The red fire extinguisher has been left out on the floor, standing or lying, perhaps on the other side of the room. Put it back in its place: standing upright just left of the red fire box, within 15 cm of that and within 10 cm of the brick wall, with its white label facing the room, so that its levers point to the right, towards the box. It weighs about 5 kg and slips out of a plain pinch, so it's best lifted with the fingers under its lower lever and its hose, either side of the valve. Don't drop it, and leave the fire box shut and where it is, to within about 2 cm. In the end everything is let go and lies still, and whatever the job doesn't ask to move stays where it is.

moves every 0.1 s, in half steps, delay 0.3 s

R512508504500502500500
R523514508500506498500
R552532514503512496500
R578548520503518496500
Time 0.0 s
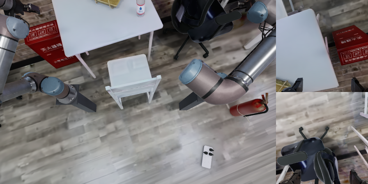C574 R642678427498589545400499497088 L343675424500587549400500499088

R615574526505526495500
R645592528505534495500
R672610526507540493500
R689622523509544493500
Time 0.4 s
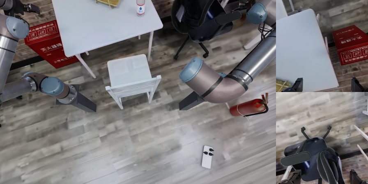C574 R648682429502589546400501502088 L343675424500587549400500499088

R698630512511546496500
R702636503511546496500
R702640488513546496500
R702640478512548498500
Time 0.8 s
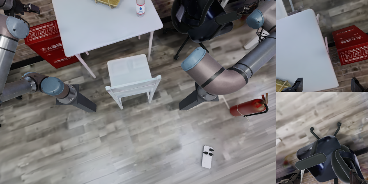C574 R669695432512587548402503519088 L343675424500587549400500499088

R700642464514548498500
R697642453516548498500
R691642440516550498500
R687642427518550499500
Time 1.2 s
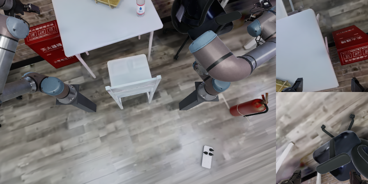C574 R697714431524584549408503540088 L343675424500587549400500499088

R681642414520550499500
R677642404523550497500
R671640389525550498500
R664638379525550496500
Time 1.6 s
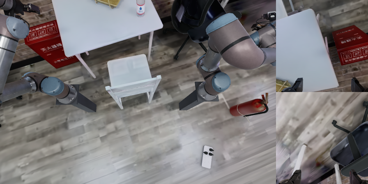C574 R720731423535580549419500558088 L343675424500587549400500499088

R656634366527550496500
R649632357527550494500
R639630345528550492500
R632628336530548490500
